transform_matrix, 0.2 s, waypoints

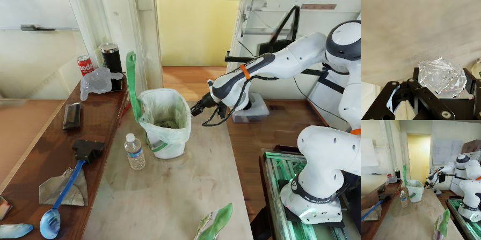R 497 -370 31, 71 3 -70, 17 96 21, 67. Camera 439 406 726, 10 -71 -69, -99 -14 0
matrix: -0.683 0.166 0.711 0.497 0.264 0.964 0.028 -0.370 -0.681 0.207 -0.703 0.031; gripper: 0.067

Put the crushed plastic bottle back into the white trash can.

matrix: -0.689 0.169 0.704 0.496 0.264 0.964 0.028 -0.369 -0.674 0.205 -0.709 0.070; gripper: 0.026
